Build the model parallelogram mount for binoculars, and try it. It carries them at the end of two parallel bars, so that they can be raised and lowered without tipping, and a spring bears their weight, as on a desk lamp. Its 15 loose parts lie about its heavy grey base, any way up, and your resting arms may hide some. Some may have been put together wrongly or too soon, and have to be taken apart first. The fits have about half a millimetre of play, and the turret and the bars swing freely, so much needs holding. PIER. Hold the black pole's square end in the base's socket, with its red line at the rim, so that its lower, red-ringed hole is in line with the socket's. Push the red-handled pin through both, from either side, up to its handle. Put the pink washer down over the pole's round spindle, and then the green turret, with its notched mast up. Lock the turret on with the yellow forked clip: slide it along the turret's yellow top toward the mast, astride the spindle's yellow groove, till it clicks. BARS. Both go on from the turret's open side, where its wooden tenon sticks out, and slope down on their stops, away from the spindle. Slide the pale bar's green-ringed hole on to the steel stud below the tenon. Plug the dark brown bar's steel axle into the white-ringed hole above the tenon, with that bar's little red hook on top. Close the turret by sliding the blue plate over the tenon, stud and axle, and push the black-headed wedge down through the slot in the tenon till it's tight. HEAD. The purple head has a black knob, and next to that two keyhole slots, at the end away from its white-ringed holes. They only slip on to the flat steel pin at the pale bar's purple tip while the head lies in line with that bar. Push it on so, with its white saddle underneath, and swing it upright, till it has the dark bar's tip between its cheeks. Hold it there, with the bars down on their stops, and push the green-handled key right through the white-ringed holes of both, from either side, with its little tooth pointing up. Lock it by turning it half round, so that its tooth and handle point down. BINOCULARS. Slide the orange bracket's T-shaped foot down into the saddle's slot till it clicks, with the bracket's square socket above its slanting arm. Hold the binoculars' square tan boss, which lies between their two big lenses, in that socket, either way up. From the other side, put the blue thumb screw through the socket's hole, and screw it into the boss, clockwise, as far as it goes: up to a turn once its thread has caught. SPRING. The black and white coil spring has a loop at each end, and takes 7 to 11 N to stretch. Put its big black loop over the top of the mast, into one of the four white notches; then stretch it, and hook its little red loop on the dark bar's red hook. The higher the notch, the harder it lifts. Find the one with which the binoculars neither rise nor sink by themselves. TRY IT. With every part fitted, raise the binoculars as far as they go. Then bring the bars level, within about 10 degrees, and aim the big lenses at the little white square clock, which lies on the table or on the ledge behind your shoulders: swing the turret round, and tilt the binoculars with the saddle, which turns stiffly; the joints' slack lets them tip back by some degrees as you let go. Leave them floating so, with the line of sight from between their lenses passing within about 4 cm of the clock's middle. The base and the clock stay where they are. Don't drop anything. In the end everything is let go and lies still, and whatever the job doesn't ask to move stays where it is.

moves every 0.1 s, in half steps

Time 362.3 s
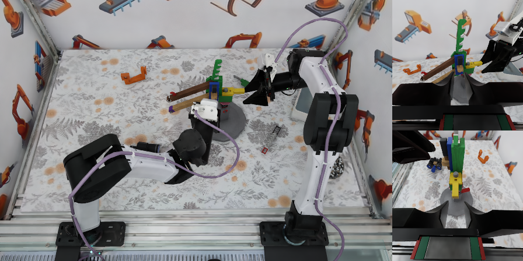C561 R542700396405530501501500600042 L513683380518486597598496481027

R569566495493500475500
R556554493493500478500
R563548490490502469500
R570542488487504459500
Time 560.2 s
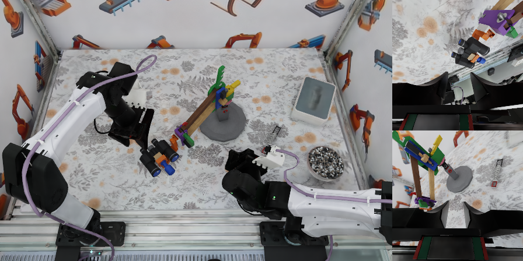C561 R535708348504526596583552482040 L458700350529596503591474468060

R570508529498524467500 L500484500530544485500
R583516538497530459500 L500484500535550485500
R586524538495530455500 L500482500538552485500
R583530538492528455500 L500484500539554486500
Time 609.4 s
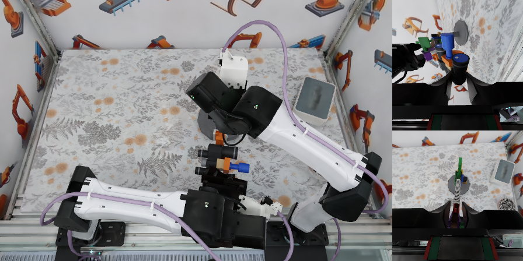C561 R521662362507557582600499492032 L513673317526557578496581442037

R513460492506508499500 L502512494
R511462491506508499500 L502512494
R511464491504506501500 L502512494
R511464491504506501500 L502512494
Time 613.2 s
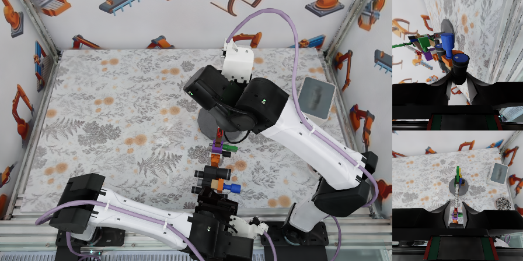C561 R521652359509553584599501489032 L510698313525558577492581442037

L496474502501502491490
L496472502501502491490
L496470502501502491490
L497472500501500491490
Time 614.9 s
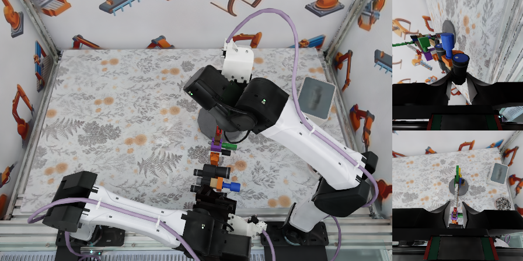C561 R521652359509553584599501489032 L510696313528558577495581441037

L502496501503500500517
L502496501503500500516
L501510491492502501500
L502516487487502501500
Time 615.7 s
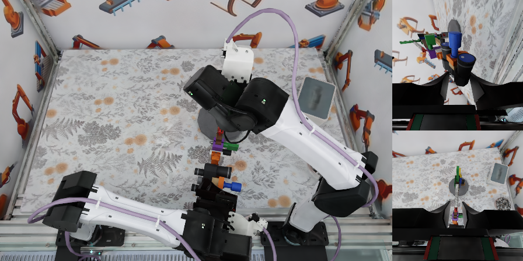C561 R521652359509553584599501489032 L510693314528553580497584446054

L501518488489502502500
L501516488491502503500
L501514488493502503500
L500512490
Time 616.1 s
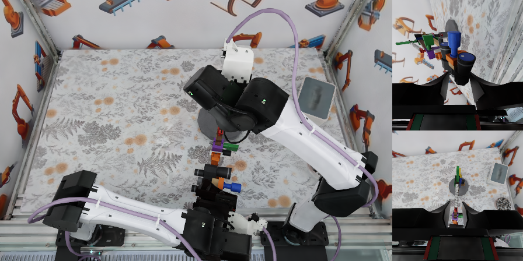C561 R521652359509554584599501489032 L510694314527556579495582443054

L500508493
L502506494
L501506496
L500504497
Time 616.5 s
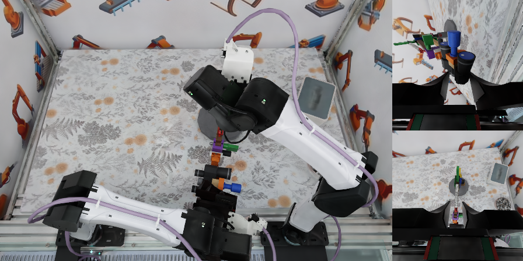C561 R521652359509554584599501489032 L510694314527557578495582442054

hold
hold
hold
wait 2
L500502500502500501507
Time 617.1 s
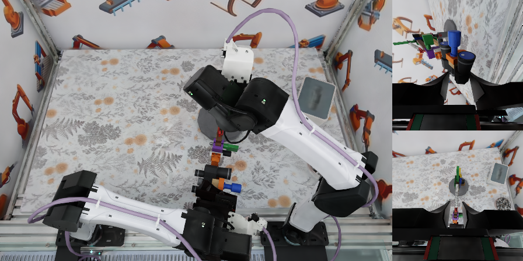C561 R521652359509554584599501489032 L510694314527557578496581442054

L500502500500500500507
L500502500502500501505
hold
hold
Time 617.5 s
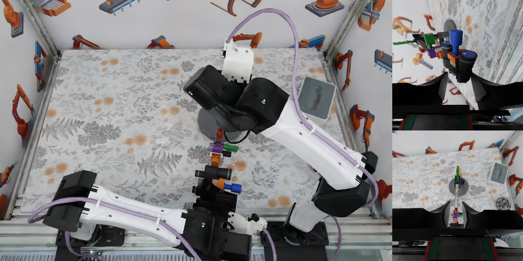C561 R521652359509554584599501489032 L510694314527557578496581442060

hold
L500502500502500501507
L500502500502500501507
hold
hold
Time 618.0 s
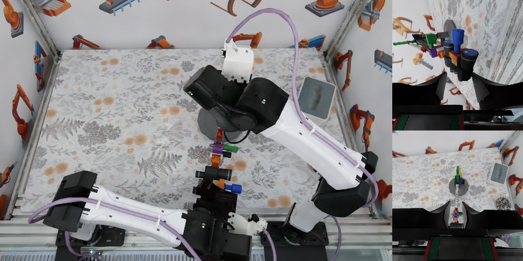C561 R521652359509554584599501489032 L510695313527557578496581442067

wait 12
L500506500498502503500
L500512497495504504500
L501514496494504505500
L500518493493506507486
L501522491490506508486
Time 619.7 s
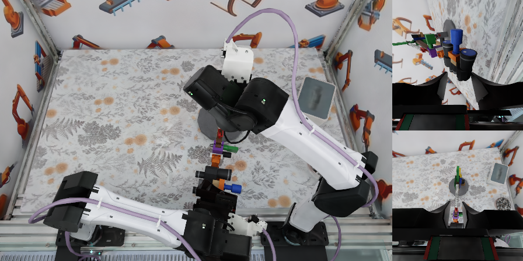C561 R521652359509554584599501489032 L510695313527557577495581442058

L500520493493506507478
L501516496493506507486
L502514497494504505491
L503508502497504505500
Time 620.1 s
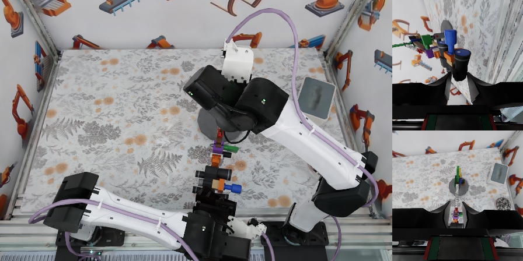C561 R521652359509554584599501489032 L510697312528559576493580440041

L503508502
L503506502
L502506501496502502460
L502506501497502500460
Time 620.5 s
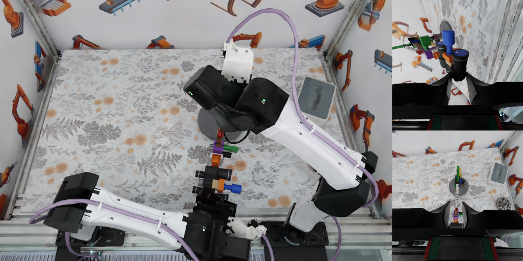C561 R521652359509554584599501489032 L510697311527560575490579440037

L500504503500500500464
L500502503498500499464
L500498503498500499464
hold
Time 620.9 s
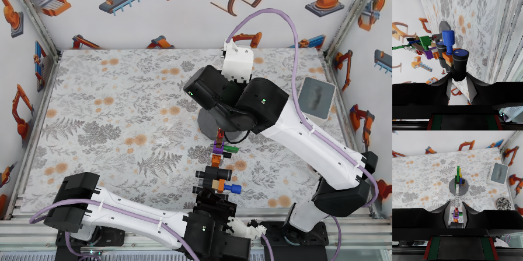C561 R521652359509554584599501489032 L510698311527561574489579439037

hold
L500496503
L500496503
L499496502
L499496502
L499496502
L499496502
L499496502
L499496502
L499496502
L499494502
L499494502
R500500500500500500510 L497482498
R500500500500500500510 L492468494500502500490
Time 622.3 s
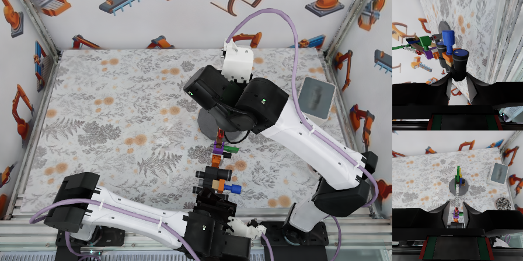C561 R521652359509554584599501489038 L510698311527561574489579439037

R495498511506500502507 L489448495
R491496523510500502500 L485426494500504500490
R493498527513502502500 L485410497
R499492529513502502500 L483404500501506498490
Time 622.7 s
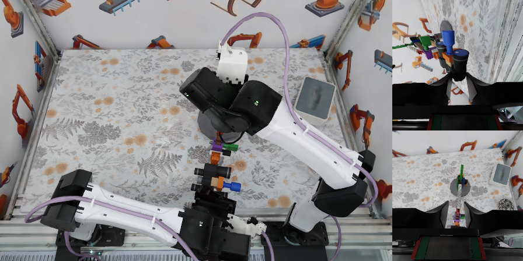C561 R519655361508553585600501490042 L509693311527562573489578438037

R511488530516504501500 L483414503503506500490
R518484530516506501500 L482426505504506501490
R519480528516506501500 L488448504
R521474527518506503500 L492464501
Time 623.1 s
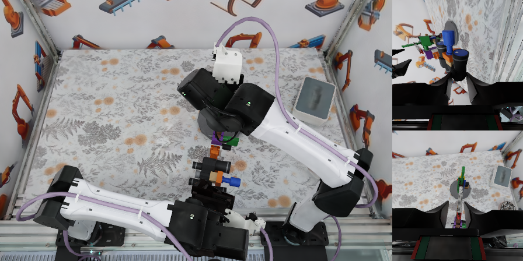C561 R517658365509550586599499490042 L507684312529562572487578438037

R522472525519506504500 L496474499
R524474524519508504500 L496476499
R523474526519508504500 L497476500
R523472526518508503500 L498476499
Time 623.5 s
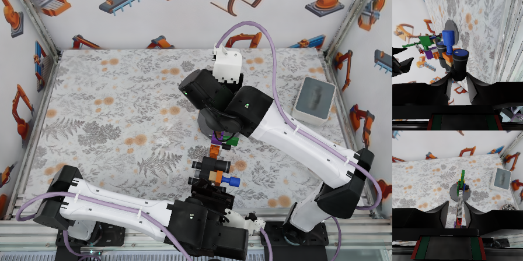C561 R518660368510547588599500488042 L507684312529562572486578438037

R522474525519508501500 L498478499
R522474525519506501500 L498484499
R523476523518506503500 L498490499
R524472524518508503500 L500494497
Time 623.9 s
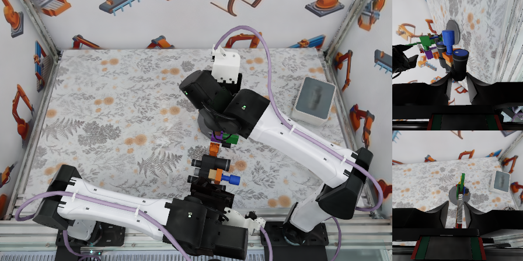C561 R518662372512543589599498487042 L506681312529562573487578439037

R522470525519508504500
R522470525519508504500
R523472523518508503500
R523470523518508503500
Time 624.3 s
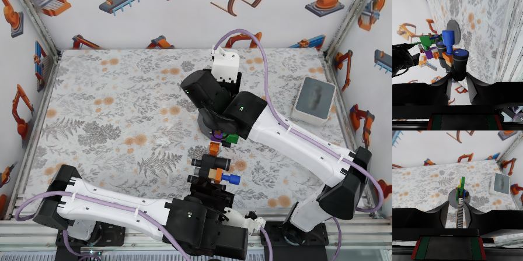C561 R519664376514539591599498485042 L506681313529561573487579440037

R521470522518508503500
R522472520518506503500
R521470515517506504500
R524470512512506504500
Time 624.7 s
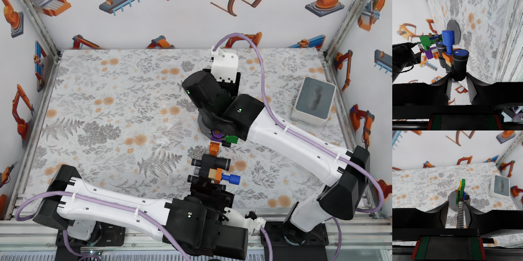C561 R519666378515536592599498485042 L506681313529561573487579440037

R523470509512506504500
R527476507509508501500
R527482504507508500500
R525476503507506500500
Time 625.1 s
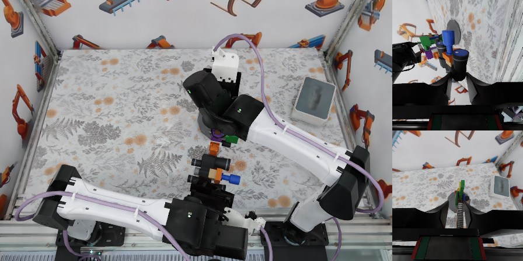C561 R520666379516535592599497484042 L506681313529561573487579440037

R523476502509506501500
R522474503509506501500
R520472502508506503500
R522468500508506503500
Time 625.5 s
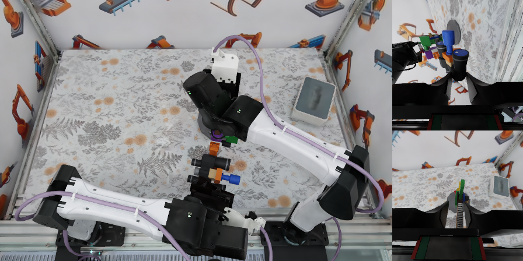C561 R520667380517535592599497483042 L506681313529561573487579440037

R522468500508506503500
R519470501508504503500
R513476499505502503500
R504486501
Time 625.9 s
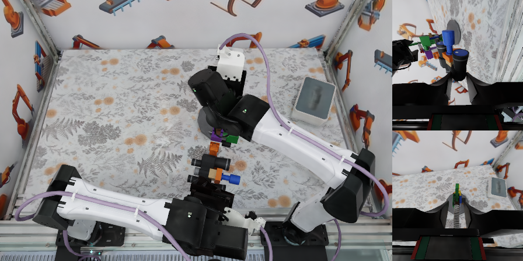C561 R523663380518532593598499481042 L506681313529561573487579440037

hold
R496502502
hold
hold
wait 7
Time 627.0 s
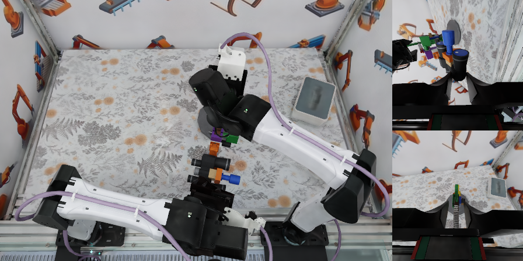C561 R523663380518532593598499481042 L506681313529561573487579440037

R497504500
R497504500
R497504500
R495506504500500500500
R494510508502500501500
R496514509
R499518509
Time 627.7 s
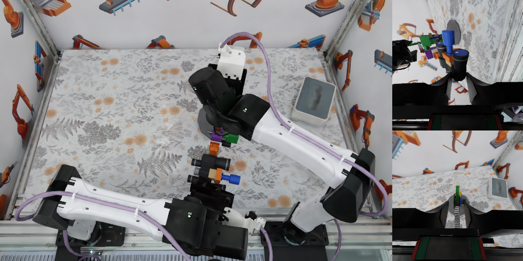C561 R522663380518531593598500481042 L506681313529561573487579440037

R500526507
R499534504
R499538504
R499536504
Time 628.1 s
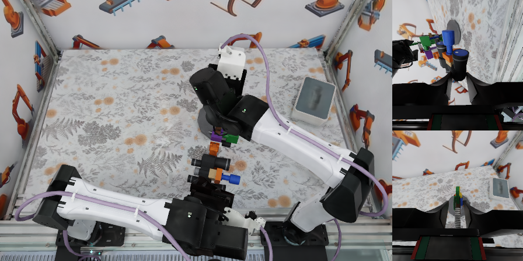C561 R523664382519530594598502480042 L506681313529561573487579440037

R501538506
R501536506
R500538503496500495500
R502538501495500494500
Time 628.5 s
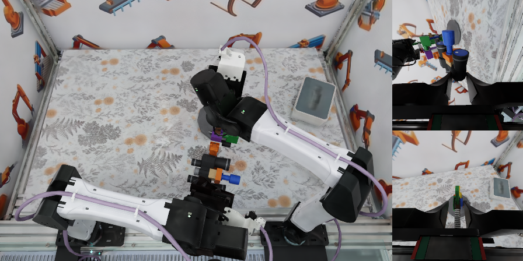C561 R523666383519530593598501480042 L506681313529561573487579440037

R503538500495500494500
R504536498495500494500
R504532498496500495500
R501526498496498495500
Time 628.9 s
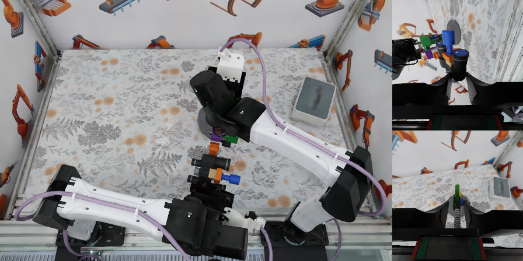C561 R523668383519531593598500480042 L506681313529561573487579440037

R501526498496498495500
R502526497496498495500
R502526497496500495500
R502520497
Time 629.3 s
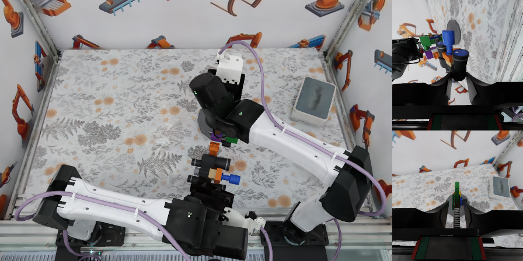C561 R523670383520531593598499480042 L506681313529561573487579440037

R501508498
R500504500
R500504500
hold
hold
